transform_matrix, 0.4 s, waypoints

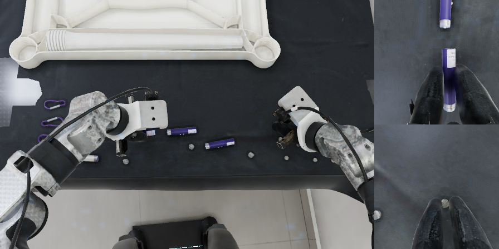R 316 -238 34, 47 32 -82, 56 -83 1, 7. L 323 45 38, -1 -38 -93, -100 -1 2, 12. Camera 149 -8 719, 26 -5 -96, -11 -99 3
right matrix: 0.678 0.564 0.471 0.316 0.468 -0.826 0.315 -0.238 0.566 0.006 -0.824 0.034; gripper: 0.007
left matrix: 0.020 -1.000 -0.011 0.323 -0.926 -0.014 -0.376 0.045 0.376 0.018 -0.926 0.038; gripper: 0.012

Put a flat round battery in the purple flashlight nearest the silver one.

right matrix: 0.678 0.564 0.471 0.316 0.468 -0.826 0.315 -0.237 0.566 0.006 -0.824 0.034; gripper: 0.003
left matrix: 0.127 -0.984 0.123 0.309 -0.669 -0.176 -0.722 0.019 0.733 0.009 -0.681 0.095; gripper: 0.000
